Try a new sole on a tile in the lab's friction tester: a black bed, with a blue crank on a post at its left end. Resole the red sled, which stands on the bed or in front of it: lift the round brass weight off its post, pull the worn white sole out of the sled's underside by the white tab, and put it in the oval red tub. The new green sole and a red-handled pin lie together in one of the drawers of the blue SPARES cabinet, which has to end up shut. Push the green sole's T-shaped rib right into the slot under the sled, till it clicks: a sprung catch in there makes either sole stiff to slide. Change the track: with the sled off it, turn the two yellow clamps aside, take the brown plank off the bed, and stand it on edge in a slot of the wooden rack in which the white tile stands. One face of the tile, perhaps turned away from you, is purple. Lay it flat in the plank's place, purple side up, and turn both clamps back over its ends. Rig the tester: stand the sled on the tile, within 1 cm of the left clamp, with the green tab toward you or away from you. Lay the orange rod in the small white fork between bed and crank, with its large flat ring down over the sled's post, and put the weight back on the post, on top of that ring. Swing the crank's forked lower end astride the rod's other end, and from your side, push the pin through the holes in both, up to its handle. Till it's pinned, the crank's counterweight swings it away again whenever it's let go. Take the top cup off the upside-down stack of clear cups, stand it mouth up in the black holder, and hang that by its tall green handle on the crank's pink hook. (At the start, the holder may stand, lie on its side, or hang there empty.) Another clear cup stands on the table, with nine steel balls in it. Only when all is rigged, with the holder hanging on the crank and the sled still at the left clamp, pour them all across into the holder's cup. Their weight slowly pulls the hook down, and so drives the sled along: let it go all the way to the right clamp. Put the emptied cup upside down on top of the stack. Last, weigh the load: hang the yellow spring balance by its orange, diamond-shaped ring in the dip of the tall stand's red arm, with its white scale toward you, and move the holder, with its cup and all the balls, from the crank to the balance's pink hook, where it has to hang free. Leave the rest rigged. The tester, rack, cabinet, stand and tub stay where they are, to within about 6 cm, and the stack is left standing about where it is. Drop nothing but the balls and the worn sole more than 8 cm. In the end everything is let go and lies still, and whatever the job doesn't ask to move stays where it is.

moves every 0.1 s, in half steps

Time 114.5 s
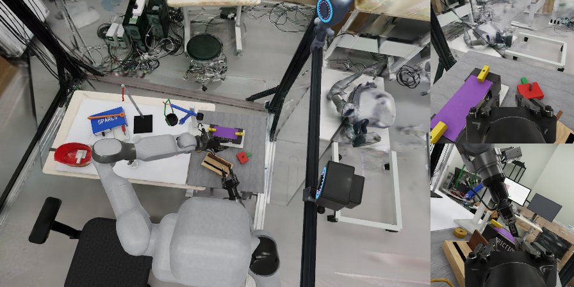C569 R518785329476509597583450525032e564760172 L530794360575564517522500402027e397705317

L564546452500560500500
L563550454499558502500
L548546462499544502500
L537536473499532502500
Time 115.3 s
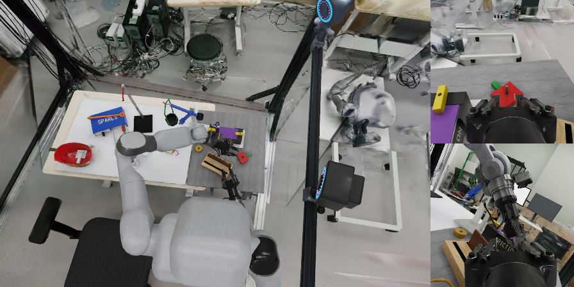C569 R518785329476509597583450525032e564760172 L542803350575565486481500402027e416708325

L502504492
L502504492
L504504493
L504504493
L502504492
L502504492
L504504493
L504504493
L502504492
L502504492
L504504493
L524520488
L544538485
L554546478
L549544483499502498500
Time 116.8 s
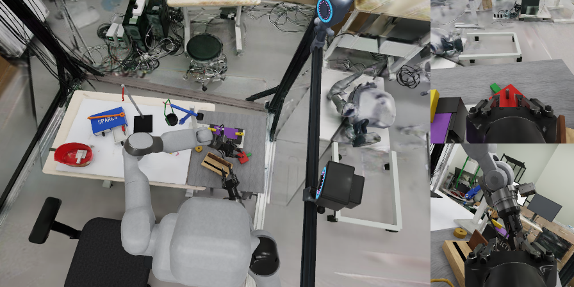C569 R518785329476509597583450525032e564760172 L549809349575564486481501402027e422712326

L529528487
L510514493
L504504495
L504502495
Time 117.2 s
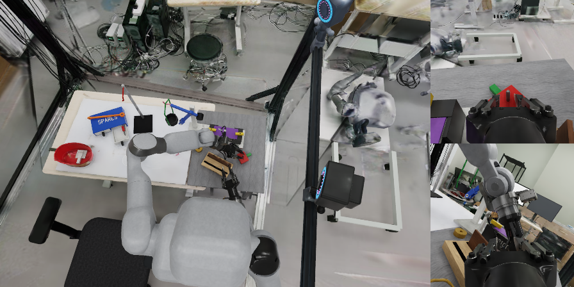C569 R518785329476509597583450525032e564760172 L551812348576564486481501402027e424714327

L504502493
L504502493
L504502493
L504502493
L504502493
L502502494
hold
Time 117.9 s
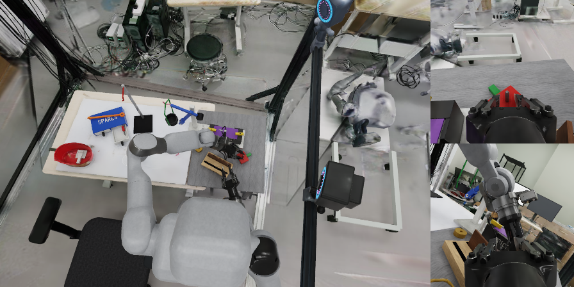C569 R518785329476509597583450525032e564760172 L551812348576564485481500402027e425715327

hold
L501500498500500500473
L501500498500500500473
L501500498500500500482
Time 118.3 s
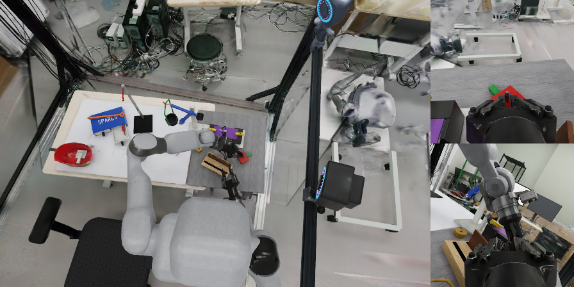C569 R518785329476509597583450525032e564760172 L551812348576564485481500402008e425715327

L501500498500502500493
L501500498500502500493
L501500498500500500493
L500476500
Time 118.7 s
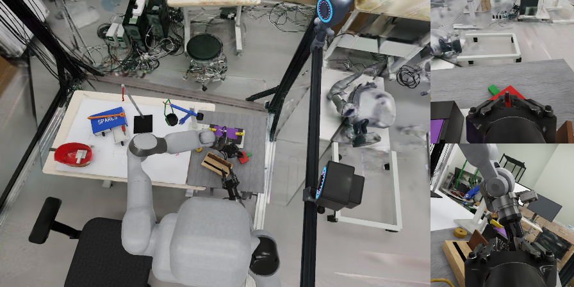C569 R518785329476509597583450525032e564760172 L551812347575564485480500402008e424714327

L499450502
L491410516500492500493
L482386526500484500493
L466384544502470499493
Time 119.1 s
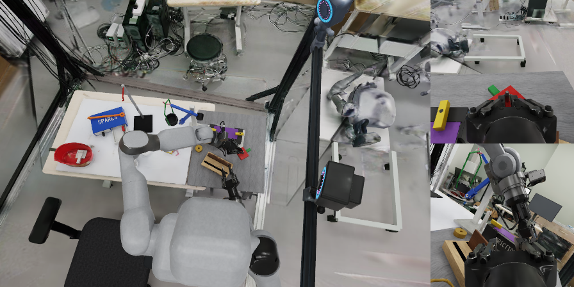C569 R518785329476509597583450525032e564760172 L549798350575565489487499401008e419706326

L454394558502460499493
L436432571501448498493
L428460583501440498493
L420488583500438500493
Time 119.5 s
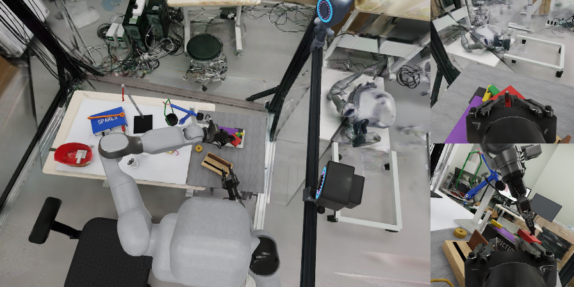C569 R518785329476509597583450525032e564760172 L535784369573564523530501405008e402701320

L423496580501440498493
L429500573501444498493
L434502571500446500493
L461514543501466498493
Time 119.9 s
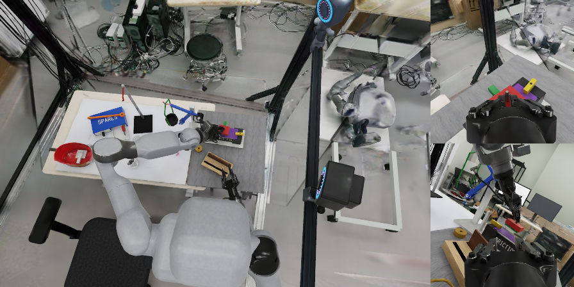C569 R518785329476509597583450525032e564760172 L521785385558564550564502423008e397705317

L484526518499486498493
L493524504
L496506505
L501496502
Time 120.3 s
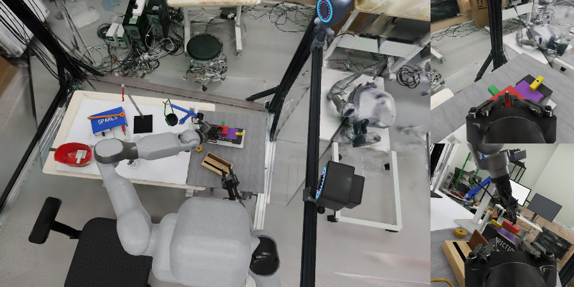C569 R518785329476509597583450525032e564760172 L519788386556564552567500426008e397708317

L501496502
L501498502
L501498502
L501496502
L502496501
L504496501
L502498501
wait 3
L501510504503500497493
L498524506505500495493
L495534503
L496532499
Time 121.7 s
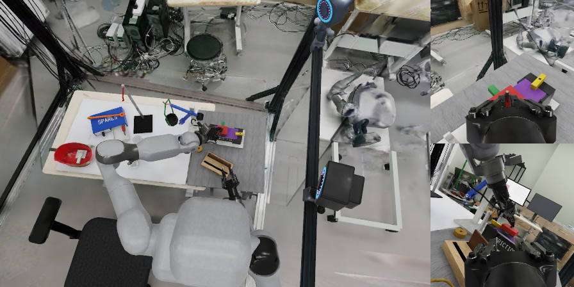C569 R518785329476509597583450525032e564760172 L519792387558562553567501426008e397710317

L500514500
L501506498
hold
hold
L500502500500500500521
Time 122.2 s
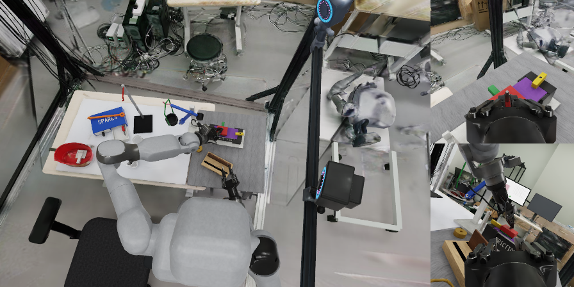C569 R518785329476509597583450525032e564760172 L519793387558562553567501426009e397710317

L500502500500500500521
L500502500500500500518
L500502500500500500505
hold
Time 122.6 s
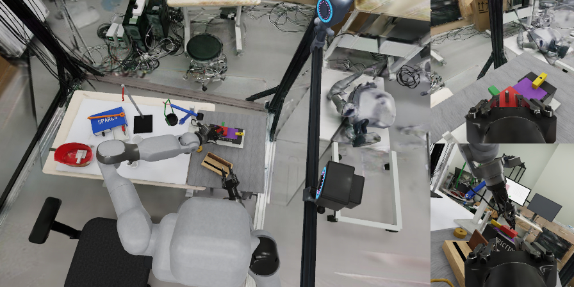C569 R518785329476509597583450525032e564760172 L519793387558562554567501426027e396710316

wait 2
L487480488
L472458475
L448460450498506522500
L437474430496510543500
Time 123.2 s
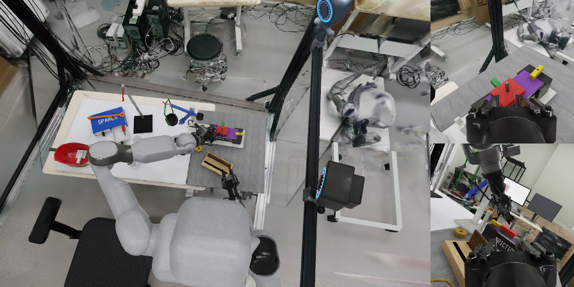C569 R518785329476509597583450525032e564760172 L511789380552569551566507425027e392704314

L430488426495512553500
L418504429494512557500e519406507
L399502454492506543500e500404492
L381492478492498529500
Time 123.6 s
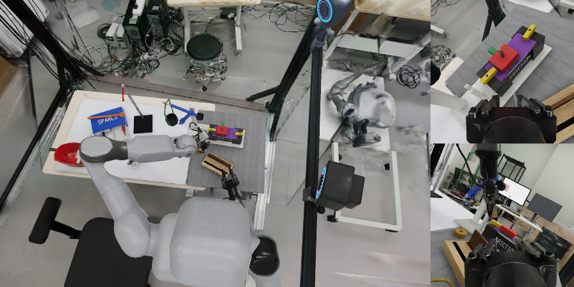C569 R518785329476509597583450525032e564760172 L493790368528585544556523420027e391689313

L365488505490488514500
L369484514489484501500e439448437
L369480527491480495500e441446431
L365476534493478494500
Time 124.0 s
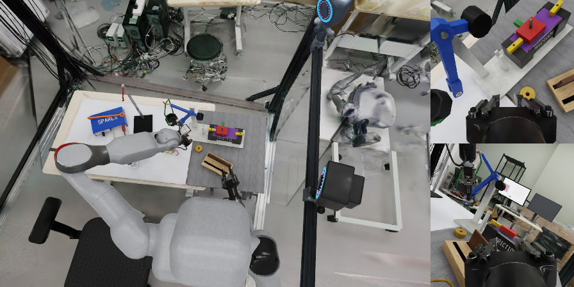C569 R518785329476509597583450525032e564760172 L468788371523589540564517425027e380680301

L365478536492478491500
L365478534492478491500e453476430
L366478539492476491500e467470441
L366476539492476491500
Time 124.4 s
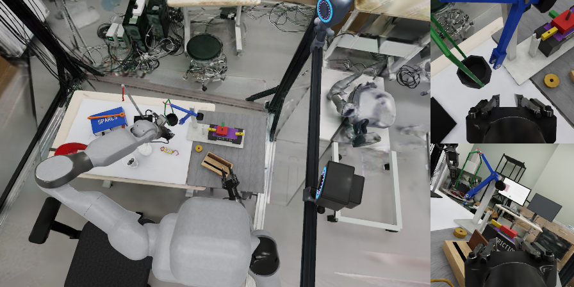C569 R518785329476509597583450525032e564760172 L443784377524590537575507434027e371677288

L362480538493474490500
L363484536493472490500e482486460
L363492534493468490500e493478473
L361494535492466491500
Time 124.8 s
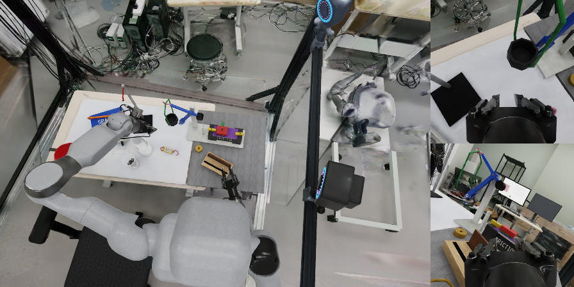C569 R518785329476509597583450525032e564760172 L418782383524590536586497449027e367675281

L364504532492460491500
L363512529492454491500
L365526522490450491500e506494508
L363536519490446491500e512494518
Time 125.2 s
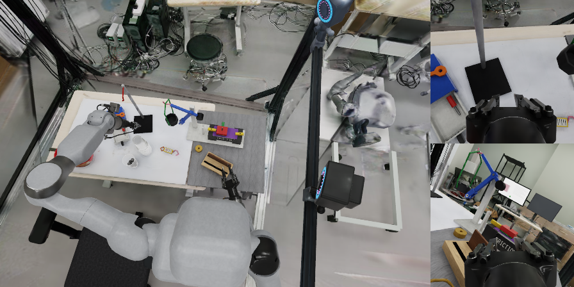C569 R518785329476509597583450525032e564760172 L392785389520591537597487480027e367676280

L365540520491444493500
L366544518490442493500
L375552514490444493500
L383554516491446493500e530516554
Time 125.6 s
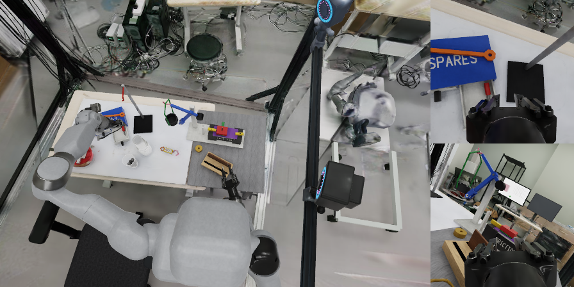C569 R518785329476509597583450525032e564760172 L368794393512592537596479521027e369679286

L427560506495468496500e533512553
L459562499497490503500
L490540493
L495516496
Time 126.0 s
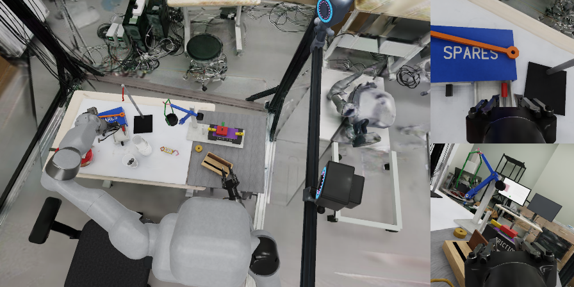C569 R518785329476509597583450525032e564760172 L361803393508593536593480530027e373682293

hold
hold
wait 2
L502514499500500500494
L502530499498500499494
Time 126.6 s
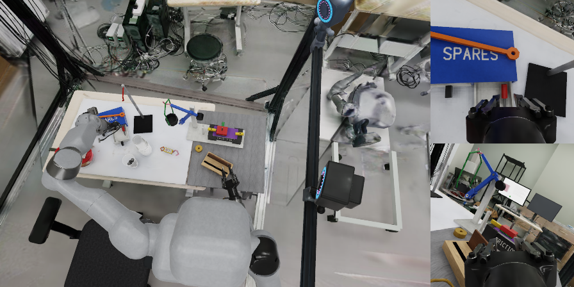C569 R518785329476509597583450525032e564760172 L361805394508593537593480530025e373682294

L501540496498500499495
L499542498
L498536499e518512526
L501530502e521510527
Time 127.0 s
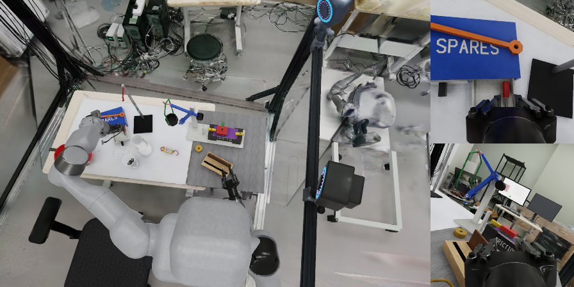C569 R518785329476509597583450525032e564760172 L362812394509593537593479530022e375686298

L497524503
L495524503
L497516503
L499506502
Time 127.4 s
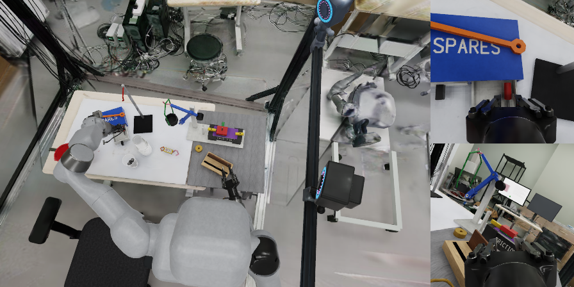C569 R518785329476509597583450525032e564760172 L361815395508593536593480530022e378688300

hold
L501502496
L501502496
L501502496
L501502496
L501502496
L501502496
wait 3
L499502498500500500479
L499502498500500500479
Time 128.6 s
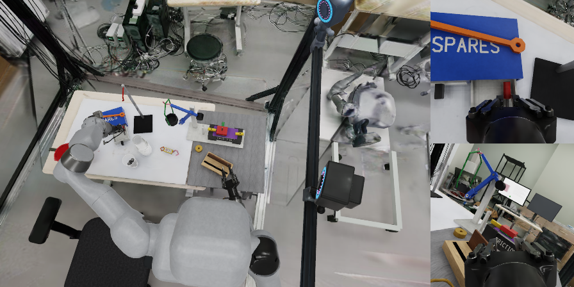C569 R518785329476509597583450525032e564760172 L362815395508593536593480530014e377687300

L498500501500500500487
L498500501500500500487
L499500502500500500487
L499476502
L499452502
L500430506
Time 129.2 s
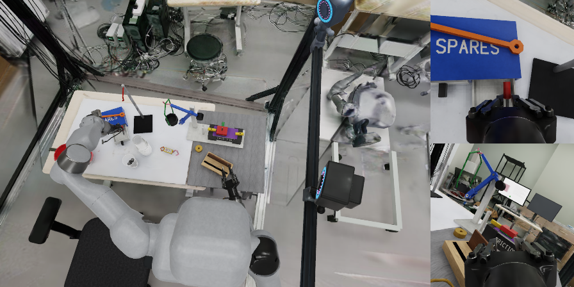C569 R518785329476509597583450525032e565760172 L361810394508593535593480530014e376684298

Re519500507 L504424507504504501490
Re523500509 L532420503514524510490
L559418498522542519490
L588420492526552520490e491422443
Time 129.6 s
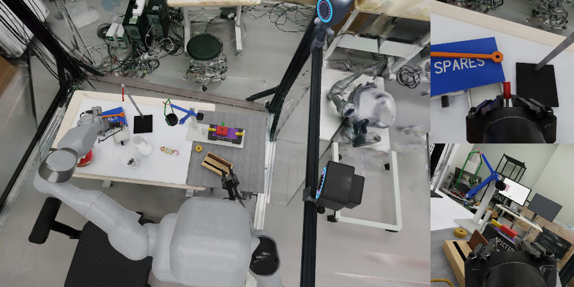C569 R518786329476509597583450525032e567760173 L368795394507590543599488509014e373673289

L591422493526554520490e496430447
L592426485523556523490
L596426486523556521490
Re513500506 L606436478517560521490
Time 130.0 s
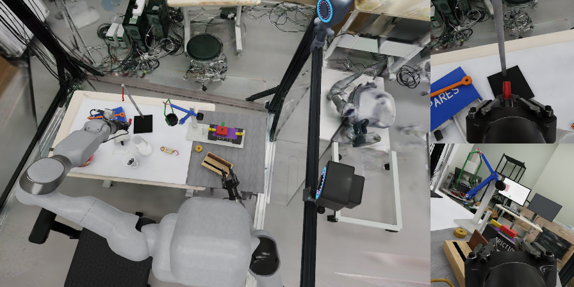C569 R518785329476509597583450525032e567760173 L386782390512584553594507468014e372662279

Re513500506 L610444471510560522490e498470464
L618456465500560523490e511470484
L626464461493558523490
L627478457485556525490
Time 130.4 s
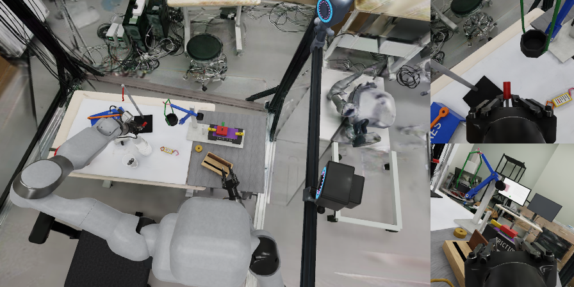C569 R518785329476509597583450525032e569760174 L409775382519588545571520432014e377654279

L626492453476552524490
L621506449472548525490
L619514447469546527490
L619516447470548525490
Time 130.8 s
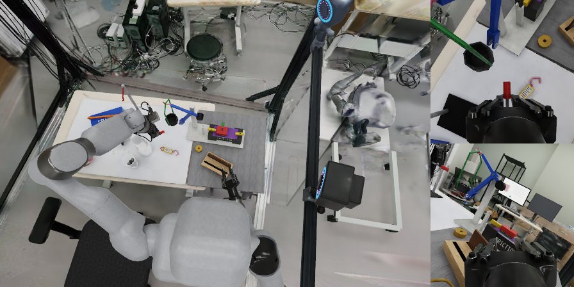C569 R518785329476509597583450525032e569760174 L433777369514597519540512409014e397644291

L620516451473550523490
L617516456479554521490
L620518458484560518490e623490550
L618518459489564516490e605498539
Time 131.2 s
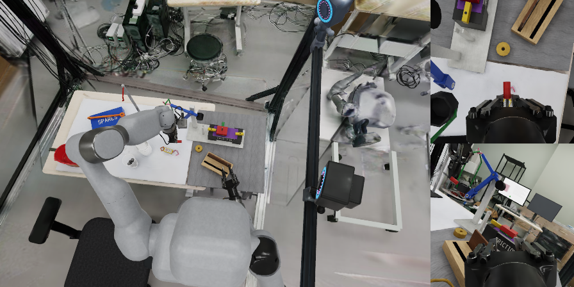C569 R518785329476509597583450525032e569760174 L455780359502600501500501400014e420641302

L613516462492566512490
R491500504493496509500 L610514465496566507490
R480498505487492517500 L605514468499566504490
R469490508480486527500 L601514467501566502490e522526525
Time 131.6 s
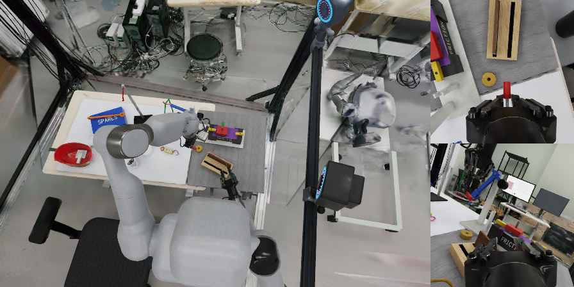C569 R515786329471514595586461532032e569761175 L475783352496600500454498411014e435642307

R462488510475484537500 L598516464502568501490e506534529
R461484512477484537500 L602516463499564496490
R461486512477484537500 L595514465501562498490
R472488511482486528500 L574512473502550499490e517528521
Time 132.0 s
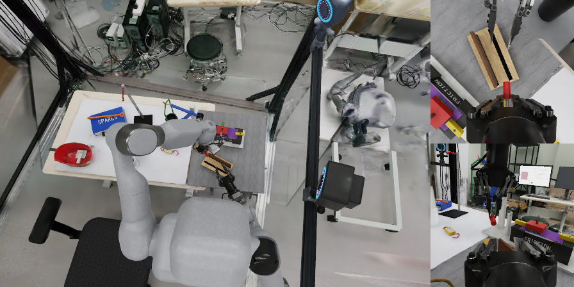C569 R507785331455521587588492547032e570765180 L493786346497600503420500440014e440646311

R481488509486490519500 L556508481501538498490e495536526
R490494505493496509500 L531504486499516498490
R497494503 L516500496
L505498504
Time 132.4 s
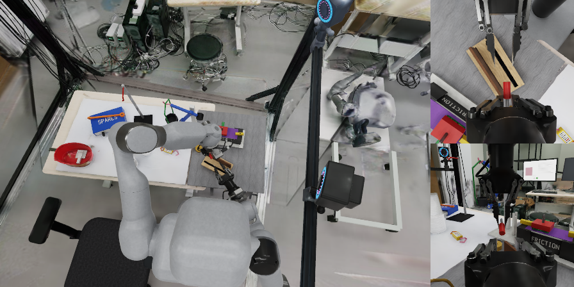C569 R505784332452522585587499550032e570767182 L497787344498600503414500450014e439650314

L506500502
L506500502
L506498502
L504498501
L504498501
L503498503
L503498503
L503498503
L505498504
L505498504
R488502511500500500494 L503498503
R476502524498498499494 L504500501
R472506532 L504500501
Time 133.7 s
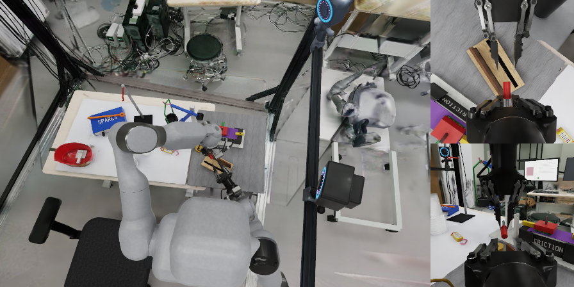C569 R502784335451522584586499550028e568770186 L497787343498600503414500450014e439650314

R476508535 L504498501
R479512531 L503498503
R485512531 L503498503
R493510517e510510524
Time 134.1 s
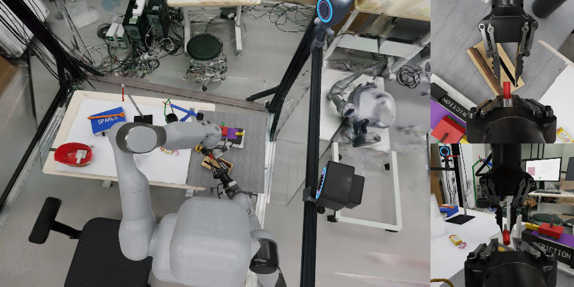C569 R498785341451522584586499551027e566774192 L498787343498600503414500450014e439650314

R498506506e515502513
R500506500
hold
R502504501
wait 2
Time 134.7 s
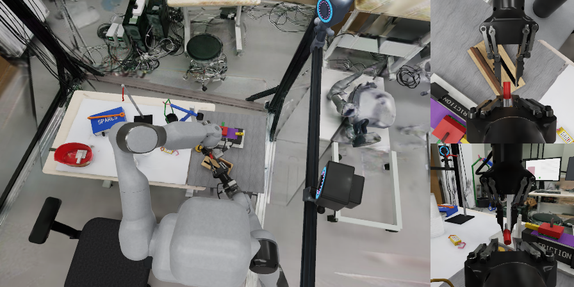C569 R498785341451522584586499551027e567775193 L498787344498600504414500450014e439650314

R500502500500500500474
R500502500500500500474
R500502500500500500483
R498500499499500502487
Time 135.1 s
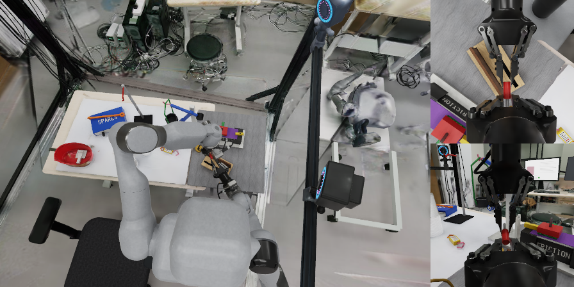C569 R498785341451522585587499550014e567775193 L498787344498600503414500450014e439650314

R498500499499500502487
R498500499500500500487
hold
hold
R497500497
R497500497
R497500497
R497500497
R497500497
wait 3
L500500500500500500514
L500500500500500500512
L500500500500500500510
R503498503
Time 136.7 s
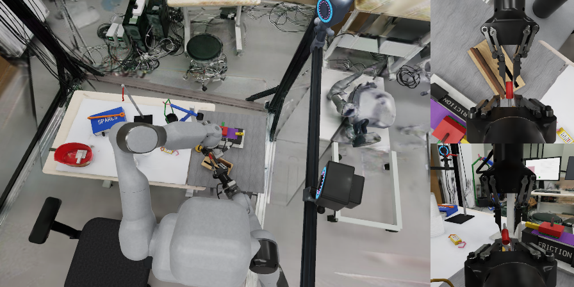C569 R498786341451522584586499550014e567774193 L498787344498600503414500450025e439650313

R503498503
R503500503
R503500503
R503500503 L496474501500498500500
R503500503 L492446500500494500500
R503500503 L459452507499468498500e428496490
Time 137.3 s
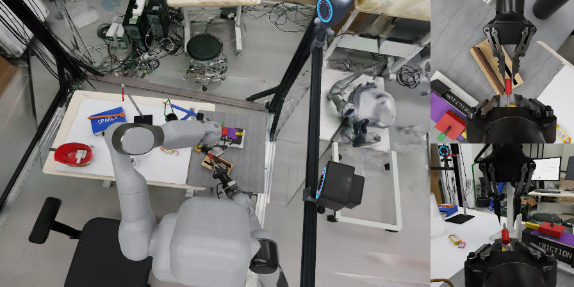C569 R498786341451522584586499550014e567774193 L496781345498600504417501445025e435648311

L426478512499444498500e404514495
Re519498507 L407500511495434495500
Re521498508 L410506508497436495500
R508498486 L404506516497434495500
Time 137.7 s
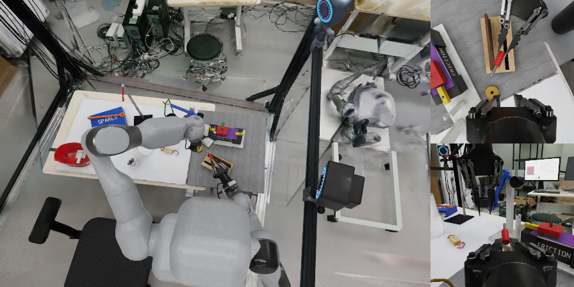C569 R498785341451522584586499550014e570774193 L480780348500600503450502414025e417650309

R514494473 L403502518497436495500
R520492468 L396502528498434491500
R520490468 L396502530501434490500e433494458
R512494481 L390502537501434488500e438490453
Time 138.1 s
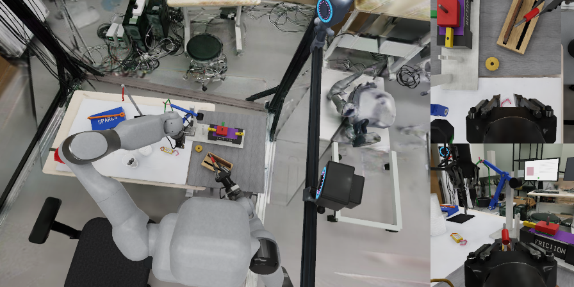C569 R501784335451522584586499550014e573770188 L460780355506600504495504400025e401652303

R504498493 L383498546503436488500
L377498552504434485500
L381498553505434483500e437512453
L380498555505434483500e452506457
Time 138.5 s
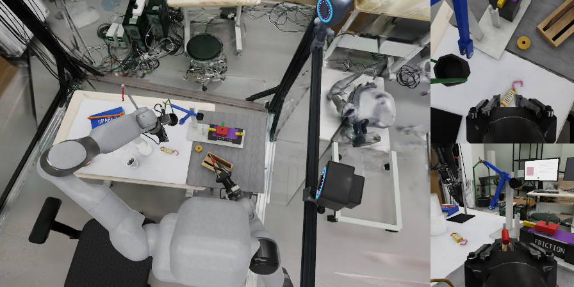C569 R502784335451522584586499550014e573769188 L438780365514598511541505409025e387655294

L375498558506436485500
L375500558507436483500
L379498559507436481500e463520471
L378502557505436483500e478510481
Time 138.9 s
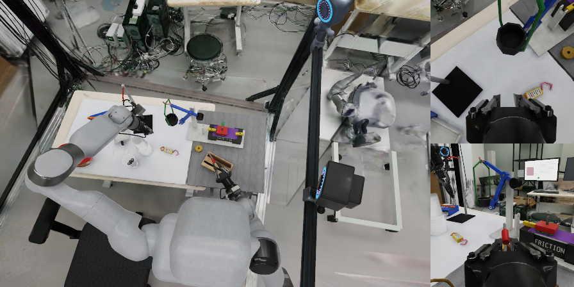C569 R502784335451522584586499550014e573769188 L414779378518596523577500436025e378659287

L371506552504436487500
L368520539503438488500
L371534528498440491500e491520504
L382556499492448498500e510508522
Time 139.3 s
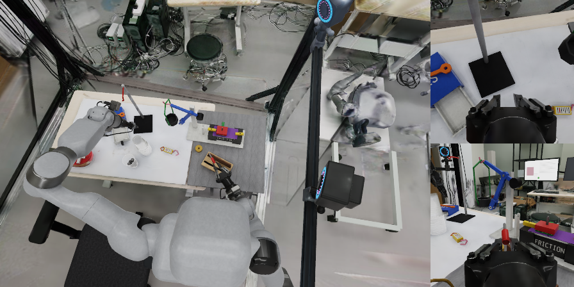C569 R502784335451522584586499550014e573769188 L390783386514594531597494475025e375664286

L387570482488456505500
L409588455483468508500
L423592443480478511500e525516545
L446578447483486510500e532506547
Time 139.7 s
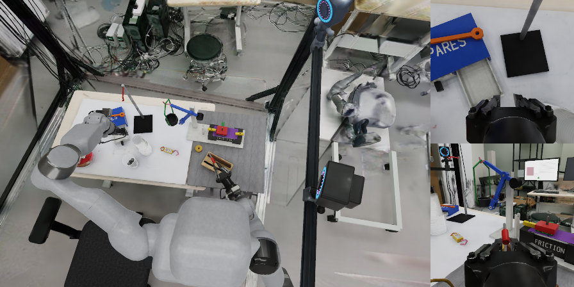C569 R502784335451522584586499550014e573769188 L372799378503597522600498496025e378667292

L457558461487490509500
L479530479493494504500
L493512490
hold
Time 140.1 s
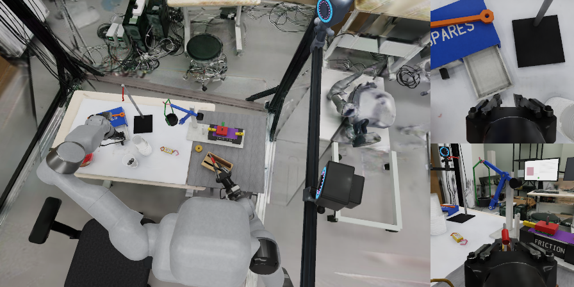C569 R502784335451522584586499550014e573769188 L368804374499598518600501500025e380668296

hold
hold
L499518504500500500476
L498536508500500500476
L498548506501500498484
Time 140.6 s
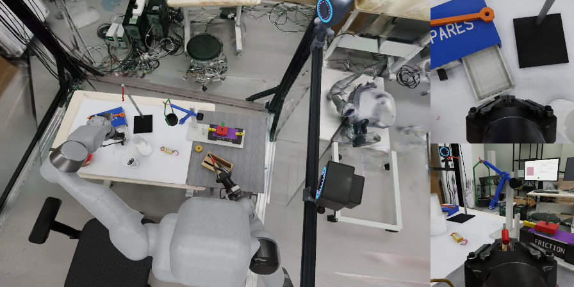C569 R502784335451522584586499550014e573769188 L368809375499598518600501500000e381671298

L499550504e521526535
L492534521506500500500e521520529
L481516536510502503500
L478504548515500500500
